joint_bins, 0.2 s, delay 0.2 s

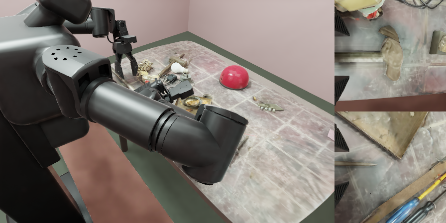R joints -90 -71 129 -153 -121 -26 -81, 295 -230 64, 36 -13 -93, -35 -93 -1, 46. L joints -25 70 -31 -126 4 44 -81, 342 239 69, -8 -34 -94, -100 2 8, 61. Camera -67 -641 707, 44 58 -68, 80 -60 0

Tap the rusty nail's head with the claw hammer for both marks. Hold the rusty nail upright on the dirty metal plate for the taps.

135 137 129 140 130 121 134 60 133 123 123 131 124 128 136 88
